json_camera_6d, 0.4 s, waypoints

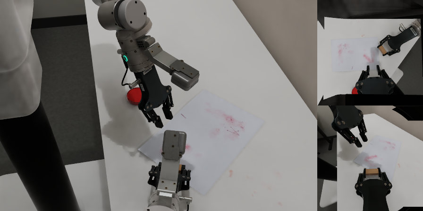R 30 145 810, 12 -25 96, 99 11 -10, 44. L 11 31 820, 32 83 46, -63 55 -55, 28. Camera 724, 0 -70 -71
{"right": {"position": [0.030, 0.145, 0.810], "rotation": [0.080, -0.962, -0.262, 0.989, 0.109, -0.099], "gripper": 0.044}, "left": {"position": [0.011, 0.031, 0.820], "rotation": [0.708, 0.114, -0.697, -0.630, 0.548, -0.550], "gripper": 0.028}}

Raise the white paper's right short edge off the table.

{"right": {"position": [0.040, 0.165, 0.792], "rotation": [0.083, -0.961, -0.264, 0.988, 0.114, -0.103], "gripper": 0.000}, "left": {"position": [0.012, 0.030, 0.821], "rotation": [0.709, 0.118, -0.696, -0.629, 0.553, -0.547], "gripper": 0.028}}
